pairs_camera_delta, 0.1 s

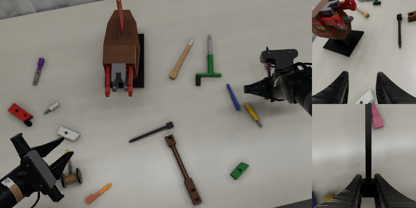R 304 -42 913, 7 -1 100, 100 -5 -7, 14. L -206 99 765, 55 -49 68, 47 85 24, 32. Camera 904, 0 -33 -94

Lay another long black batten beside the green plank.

R: position x=-37 y=-56 z=-18 rotation rx=+11.3 ry=-0.4 rz=-20.5 grip=-14 | L: position x=-40 y=-42 z=-33 rotation rx=+7.7 ry=-6.6 rz=-13.4 grip=-1
